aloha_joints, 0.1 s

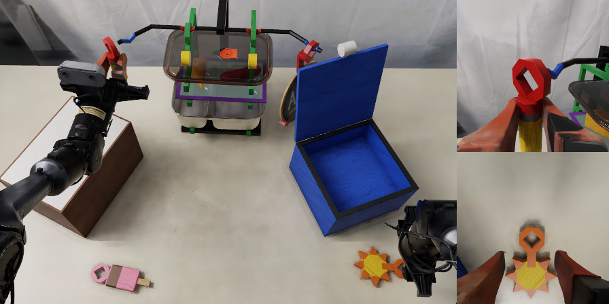R joints -13 85 -35 -12 45 89, 193 -379 64, -2 -17 -99, -100 9 0, 57. L joints -8 104 -60 -6 -40 2, 526 202 266, 99 -13 0, -13 -99 0, 24. Camera -20 -20 849, 50 0 -86, 1 -100 0
[-0.135, 1.821, -1.039, -0.097, -0.692, 0.031, 0.23, -0.235, 1.488, -0.607, -0.201, 0.783, 1.554, 0.55]

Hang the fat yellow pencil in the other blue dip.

[-0.147, 1.839, -1.060, -0.125, -0.687, 0.052, 0.11, -0.235, 1.488, -0.607, -0.201, 0.783, 1.554, 0.55]
